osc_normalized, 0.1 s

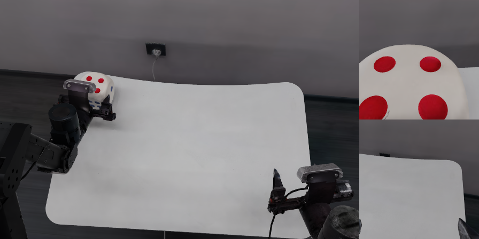R 264 -255 196, 89 16 -43, 18 -98 0, 87. L 490 253 70, 91 -13 -39, -13 -99 1, 73. Camera 80 -4 899, 39 1 -92, 6 -100 1

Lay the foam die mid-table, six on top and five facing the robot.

[0.000, 0.000, 0.000, 0.000, 0.000, 0.000, -0.99, -0.052, -0.104, 0.044, -0.106, 0.131, 0.122, 0.25]
